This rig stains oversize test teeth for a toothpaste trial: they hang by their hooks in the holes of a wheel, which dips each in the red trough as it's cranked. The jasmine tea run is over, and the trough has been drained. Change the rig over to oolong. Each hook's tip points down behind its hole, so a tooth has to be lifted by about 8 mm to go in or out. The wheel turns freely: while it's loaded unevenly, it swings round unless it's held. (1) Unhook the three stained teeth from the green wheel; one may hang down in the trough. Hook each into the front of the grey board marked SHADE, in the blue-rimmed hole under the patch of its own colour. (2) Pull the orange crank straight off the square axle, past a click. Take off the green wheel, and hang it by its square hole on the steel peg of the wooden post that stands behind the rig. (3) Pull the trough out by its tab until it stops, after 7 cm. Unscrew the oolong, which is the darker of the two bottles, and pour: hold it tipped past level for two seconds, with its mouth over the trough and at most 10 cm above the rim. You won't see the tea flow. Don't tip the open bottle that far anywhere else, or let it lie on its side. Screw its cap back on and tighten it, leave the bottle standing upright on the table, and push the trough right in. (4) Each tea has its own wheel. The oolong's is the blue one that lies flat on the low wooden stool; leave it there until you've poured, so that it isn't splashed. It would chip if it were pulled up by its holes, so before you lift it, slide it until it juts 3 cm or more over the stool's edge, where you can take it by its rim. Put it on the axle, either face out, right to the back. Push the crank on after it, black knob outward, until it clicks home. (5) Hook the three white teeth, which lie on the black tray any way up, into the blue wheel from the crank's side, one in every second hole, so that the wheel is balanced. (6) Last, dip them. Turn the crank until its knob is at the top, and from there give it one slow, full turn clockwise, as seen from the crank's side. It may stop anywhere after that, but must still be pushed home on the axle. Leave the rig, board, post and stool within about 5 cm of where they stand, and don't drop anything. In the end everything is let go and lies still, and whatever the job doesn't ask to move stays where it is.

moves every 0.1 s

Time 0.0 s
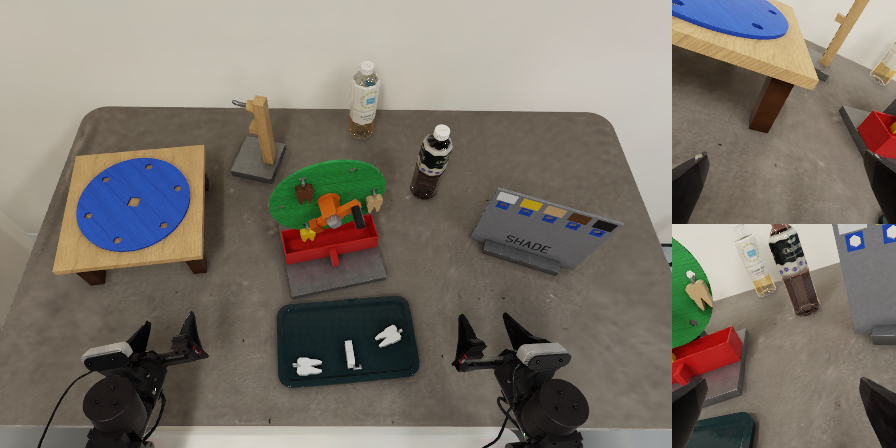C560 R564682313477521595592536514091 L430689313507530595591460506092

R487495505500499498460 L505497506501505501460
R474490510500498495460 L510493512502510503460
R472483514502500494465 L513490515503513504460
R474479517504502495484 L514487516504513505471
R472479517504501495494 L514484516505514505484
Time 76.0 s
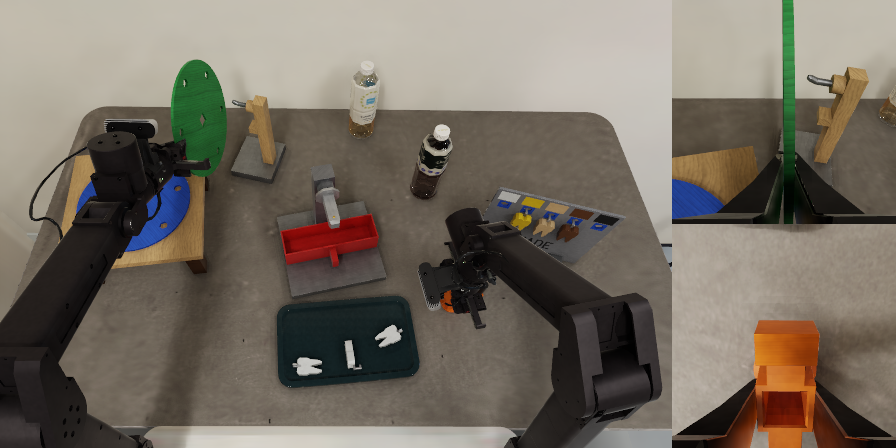C560 R561713330500600500483500598029 L433656385517541590598487487005

R500500498 L496502534505501505496
L497503531505503506496
L500502525504504506496
L501500522504504505496
L500500519504504505496
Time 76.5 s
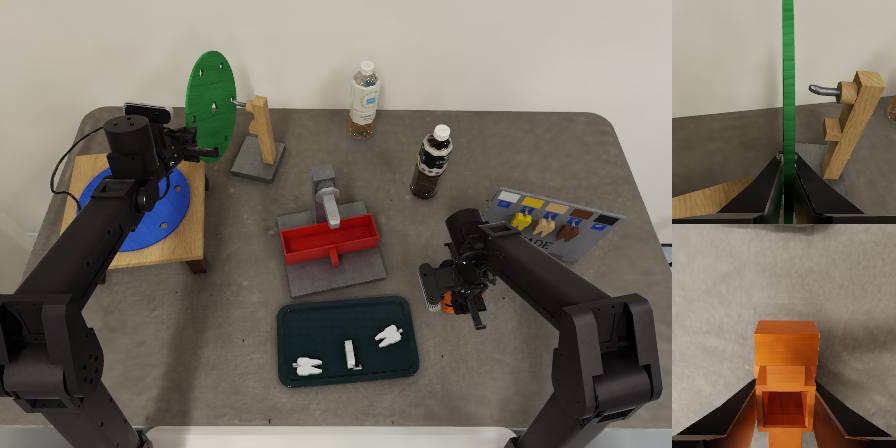C560 R561713330500600499482501598029 L435662396522541588597493479005

L499500515504503504496
L498499513504502504496
L498496512504501503496
L498496511504501503496
L497496510503500503496
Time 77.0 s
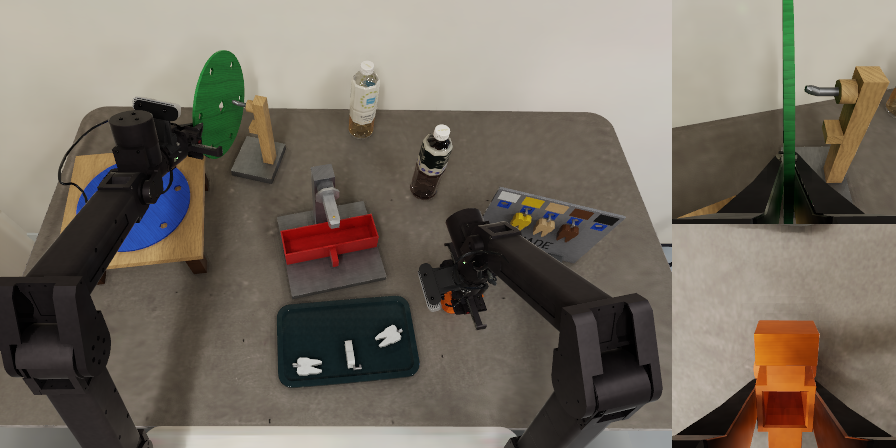C560 R561713330500600499482501598029 L436664401526541587596497473005

L497497510503500503496
L497498510503500502496
L497498507502500502496
L496495505503499501496
L496493504503498501496
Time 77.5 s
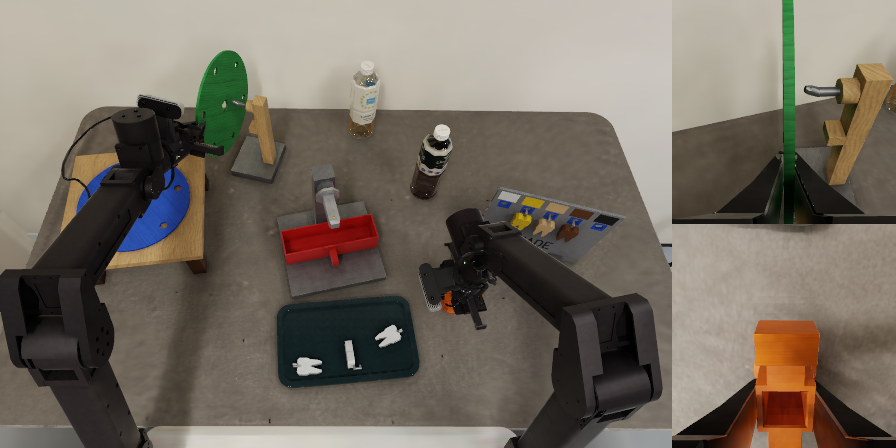C560 R561713330500600499482501598029 L437665402528541587595498470005

L495493504503498501496
L495493503503498501496
L496494503503498501496
L496495503502498501496
L497496502
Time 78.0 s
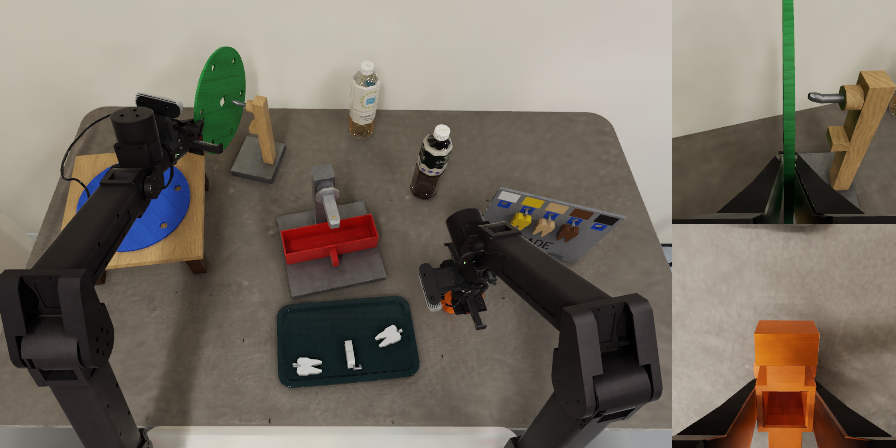C560 R561713330500600499482501598029 L436664403527539588596499471005

L498498501
hold
hold
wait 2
L509501499
L518501498
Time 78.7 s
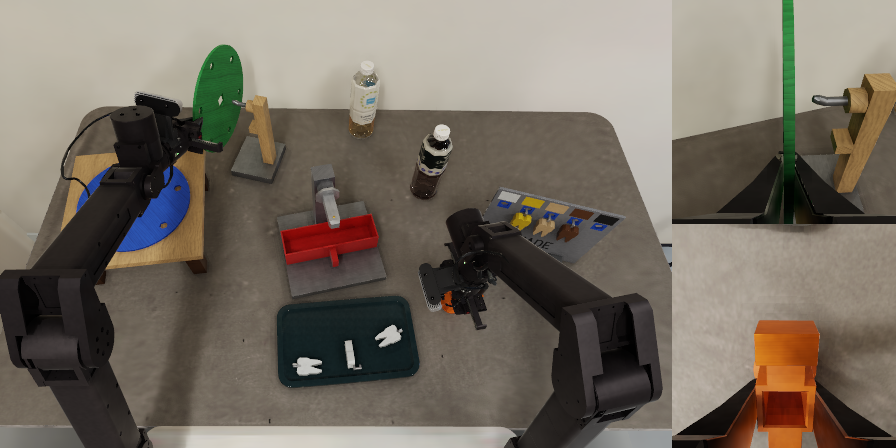C560 R561713330500600499482501598029 L436664404525539588596500473005

L520501497
L520502496
L515501496
L510501497
L507500498
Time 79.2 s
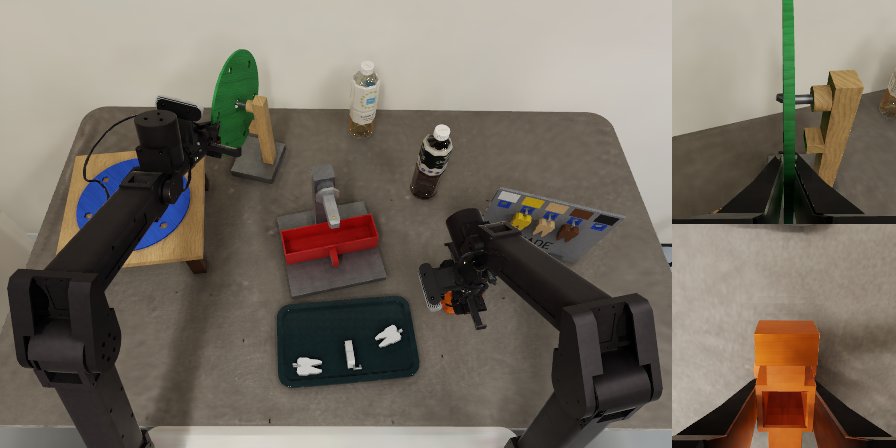C560 R561713330500600499482501598029 L444665402526540588596501472005

L507500498
L507500497
L509500497
L507502498
L504505498
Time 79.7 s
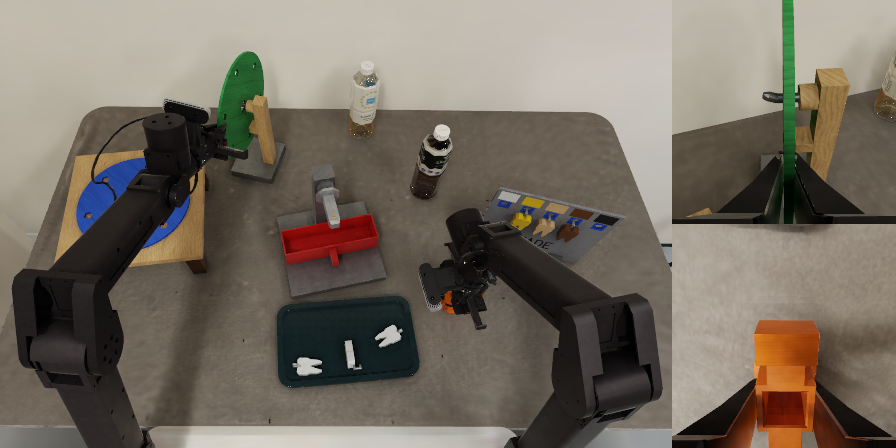C560 R561713330500600499482501598029 L447666401526539588596501471005

L502504499
L501503499
L501503499
L501503499
L501503499
L500503499
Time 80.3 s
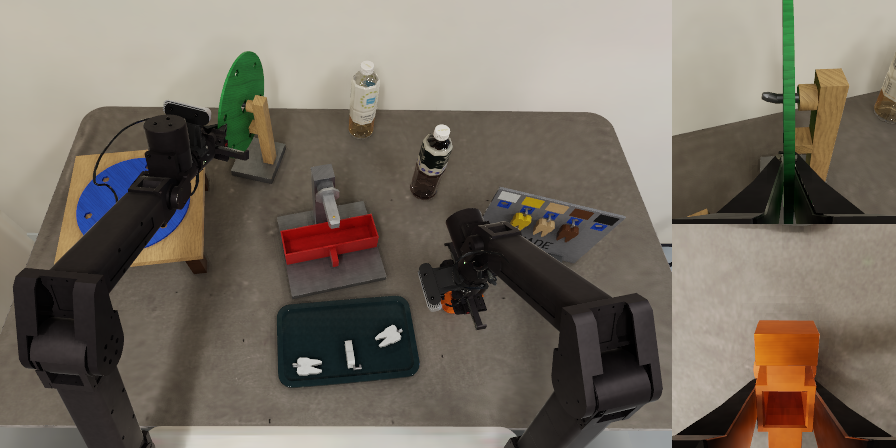C560 R561713330500600499482501598029 L447666401526538589596501472005

L500503499
L500503499
L500502499
L500502499
L500503499
L500502499
L500502499
L500502499
L500502499
L500502499
L500502500
hold
R500500500500500500540 L500502500500501500532
R500500500500500500540 L500502500500501500532
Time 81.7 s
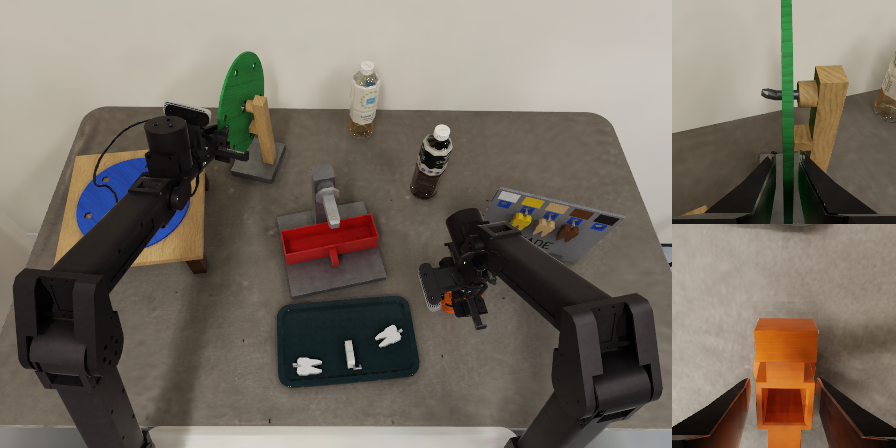C560 R561713330500600499482501598050 L447667401526539588596500472022

R500500500500500500540 L501500500500501500523
R500500500500500500532 L501498501501501500505
R500500500500500500519 L501498501
R500500500500500500507 L501497501
R500500500 L501497501
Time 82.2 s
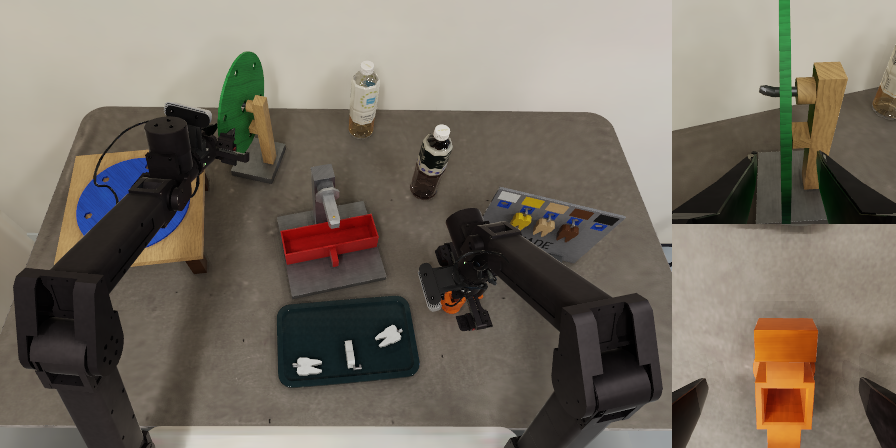C560 R561713330500600499482501598091 L447667401526539588596500471036

L500498501
L500498501
R500489500
R500477500
R498474503501502501500 L495494487
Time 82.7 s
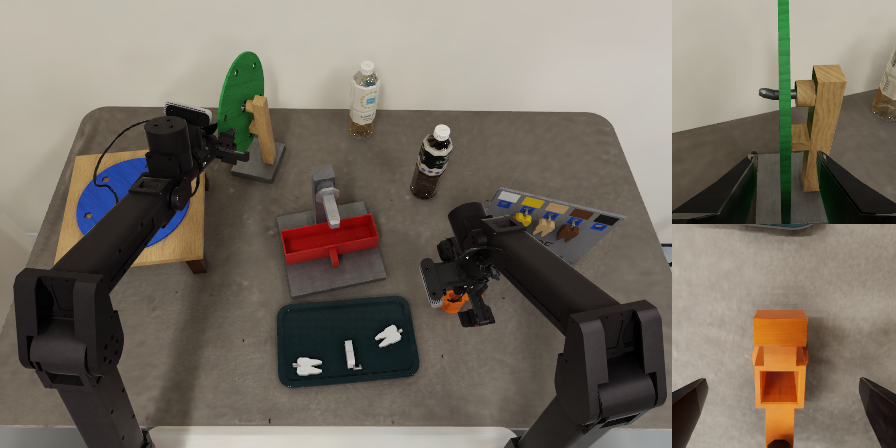C560 R561708330500600500482500598091 L447666401527539588596500471036

R497477505 L491489473
R497485504500502501500 L491488475
R493488511502504502500 L503498477499498500500
R489489518503507504500 L515511473497497500500
R489491518504506504500 L515510477498497500500
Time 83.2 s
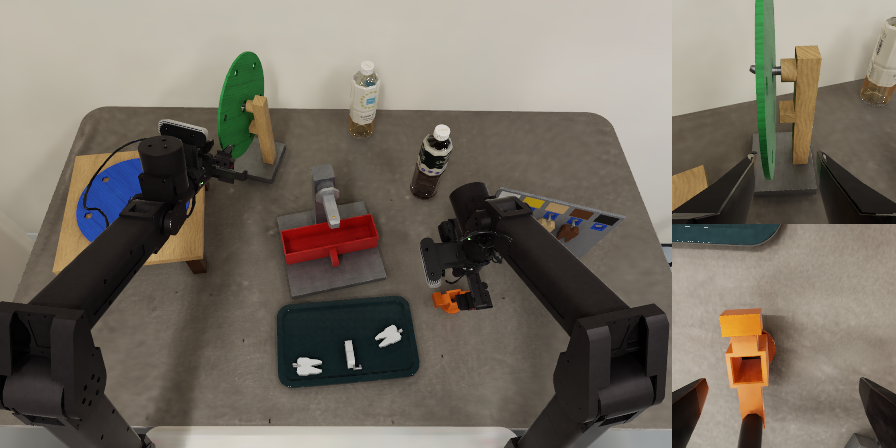C560 R558699337496600504488495599091 L449665388526540588596500472036

R492495511502504502500 L516509481499496500500
R494496509502503502500 L517513480499494500500
R495497509502504502500 L522517477498494500500
R497498506501503501500 L513510486499496500500
R498499505501503501500 L511508487499495500500
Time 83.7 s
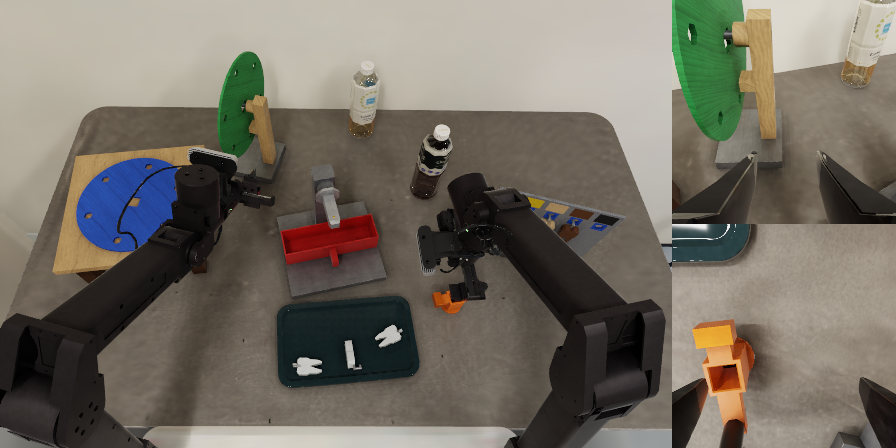C560 R556698340494600507493493599091 L458671379522543588597500476036

R498499506502503501500 L514512482499493499500
R498498507502503502500 L523516477498494499500
R498499506502502502500 L513510486499495499500
R498499506502503502500 L510509487499495500500
R498499507503503502500 L514512482499494500500
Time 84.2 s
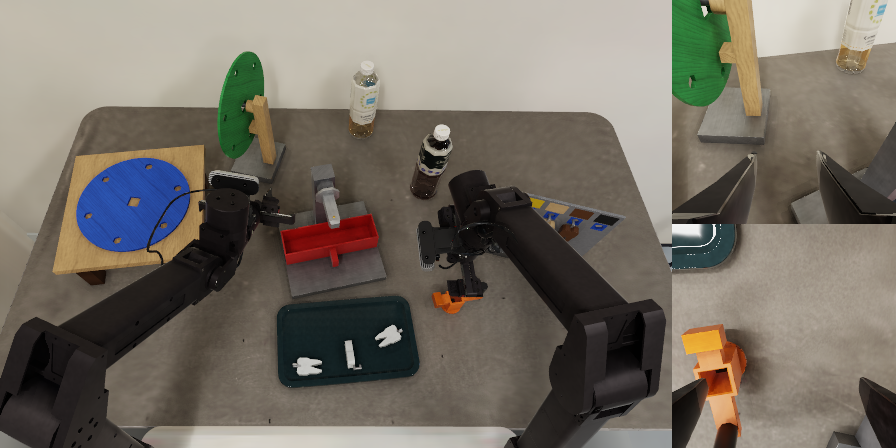C560 R556697342492599509497490599091 L467677371517545588598500482036

R497498508503504502500 L522517476498494500500
R498498506502503502500 L513510485499495500500
R498498506503503502500 L510510487499494500500
R498498508503504503500 L514514483499492500500
R497498509504504503500 L522519477498492500500
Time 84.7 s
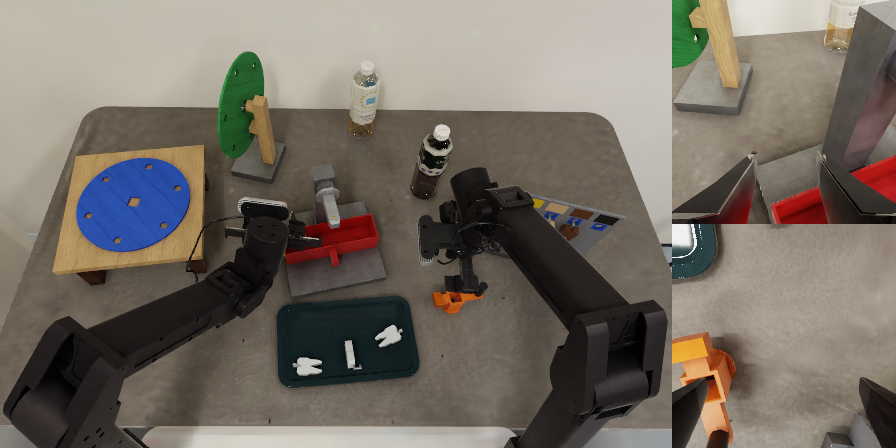C560 R555696345490599513502487599091 L478684362511547588599500487036

R498499506503503502500 L513513484498494500500
R498498507503504503500 L510513486498492500500
R498498507504505503500 L514516483498490500500
R497498509505505504500 L522520479497490501500
R497498510505505504500 L521518480498488501500
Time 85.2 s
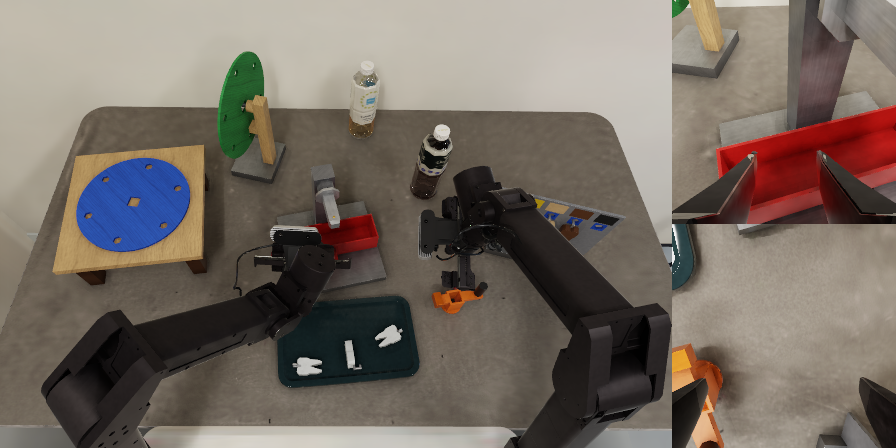C560 R554695347487597519508482598091 L489691353503550586600500497036

R497498510505506505500 L519518481498486501500
R498497510505506505500 L518518481498485501500
R497497510505507505500 L517518481498485501500
R497497511506507505500 L516519481498485502500
R497498511506507505500 L517520481498485502500
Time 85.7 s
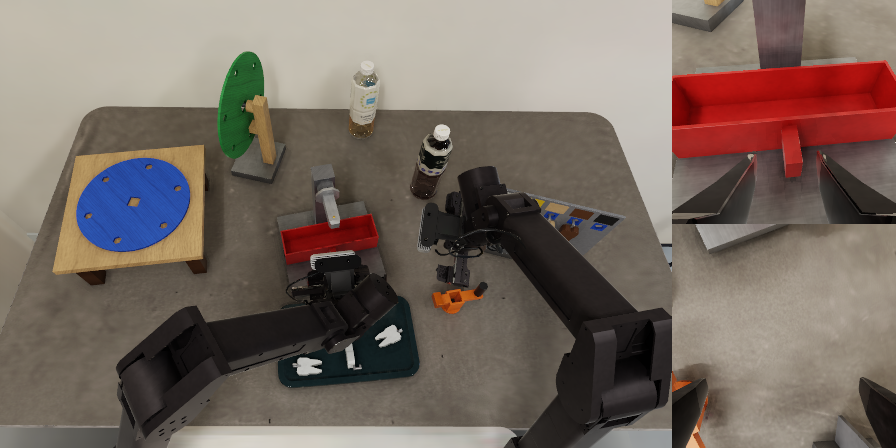C560 R553694351482595527519477595091 L502700345487554583599500515036

R498498508505505504500 L507512487499489502500
R498497510506506505500 L495504494500493502500
R498496513508509507500 L491498500502496502500
R497495516510511509500 L492498501502497502500
R497495517511512509500 L493498500502498503500
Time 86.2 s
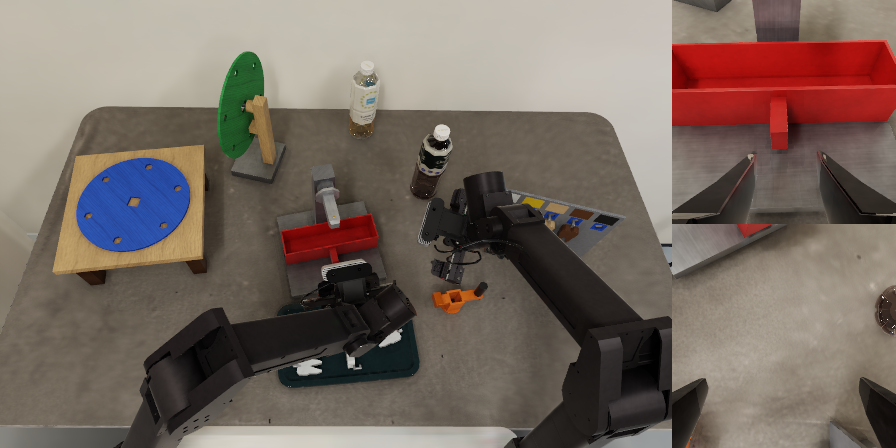C560 R553694355478590538532470590091 L504702342482554582598500522036

R497494518511513510500 L493499500501498503500
R497494519512514511500 L495500500
R496493520513514511500 L497500500
R496493520513514512500
R496492520514515512500
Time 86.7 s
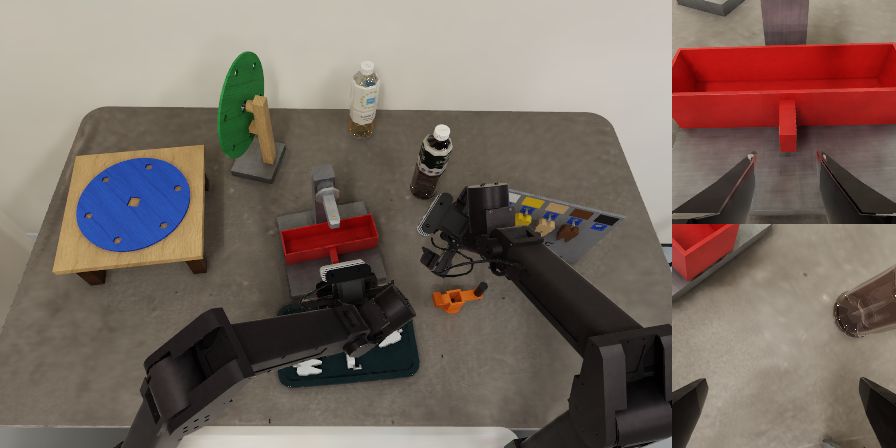C560 R551693360475580555553464577091 L503702342480553582597502523036

R497491520514516512500
R498490521515516512500
R500490521515516512500
R500491518513514510500
R500491516512513509500
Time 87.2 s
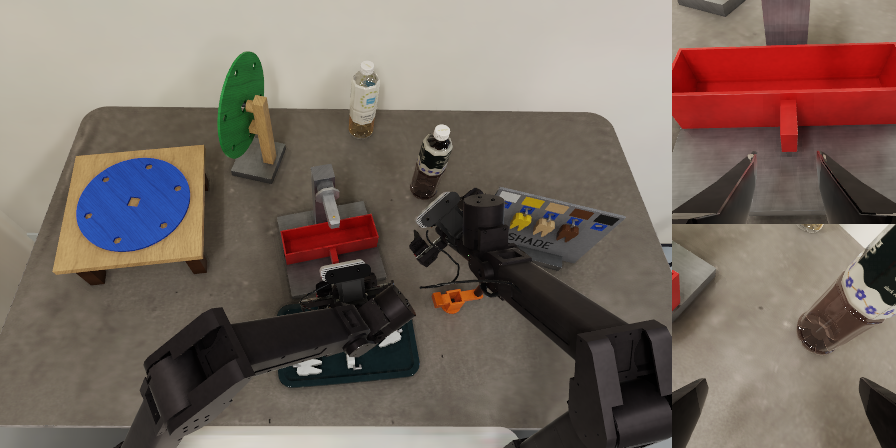C560 R550692368477562575575463555091 L503702342479553582597503523036

R501492514511512508500
R501492514510511508500
R501492513510511508500
R501492513511512508500
R501493512511512508500
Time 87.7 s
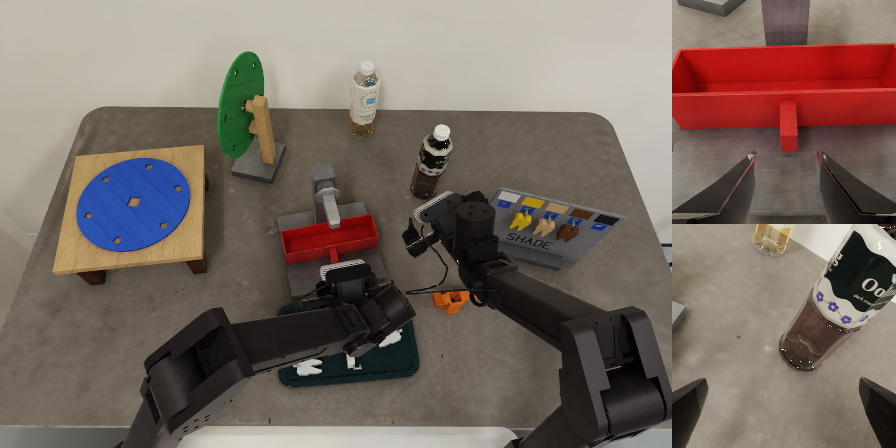C560 R550691372482550585586467538091 L503702342479553582597503523036

R502492512510512508500
R502491512510511508500
R502491512511511508500
R502492511511512508500
R503492511510512508500
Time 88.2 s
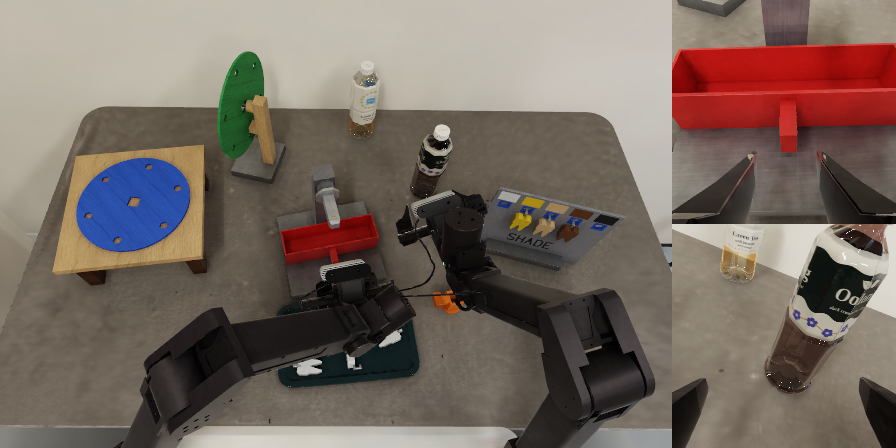C560 R549690377491538592594473521091 L503702342479553582597503523036

R503492510510512509500
R503492510511512509500
R502490511511512509500
R503490511511511508500
R503490510511511508500
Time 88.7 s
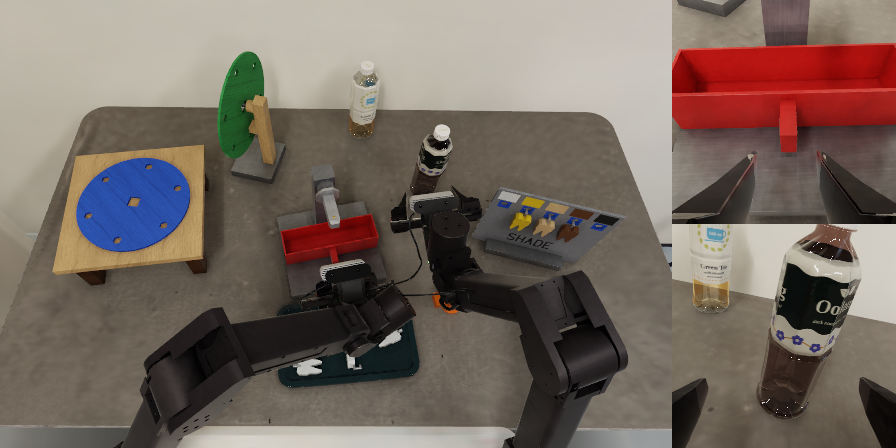C560 R549689381500527596598481505091 L503702342479553582597503523036

R503491509510512509500
R503492505508509506500
R503492505508508506500
R504493507508509507500
R503494505507508506500
